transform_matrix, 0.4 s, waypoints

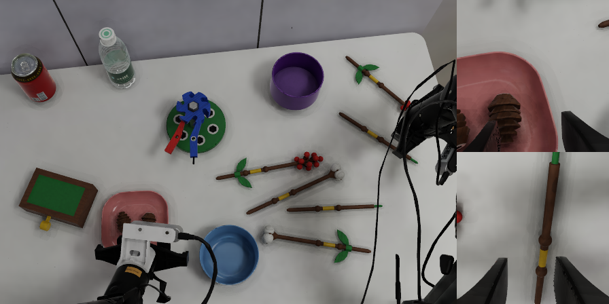R 378 -398 74, 18 12 -98, -74 67 -6, 31. L 229 119 68, 69 -20 -70, -21 -98 7, 43. Camera 17 -1 1018, 35 -4 -94, -12 -99 0
right matrix: -0.643 -0.744 0.180 0.378 -0.737 0.665 0.116 -0.398 -0.206 -0.058 -0.977 0.074; gripper: 0.031
left matrix: 0.694 -0.207 0.690 0.229 -0.096 -0.976 -0.196 0.119 0.714 0.070 -0.697 0.068; gripper: 0.043

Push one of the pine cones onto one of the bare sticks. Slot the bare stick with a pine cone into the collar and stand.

right matrix: -0.680 -0.725 0.109 0.357 -0.714 0.689 0.127 -0.404 -0.167 0.009 -0.986 0.063; gripper: 0.030
left matrix: 0.693 -0.187 0.696 0.227 -0.131 -0.982 -0.133 0.139 0.709 0.001 -0.706 0.057; gripper: 0.042
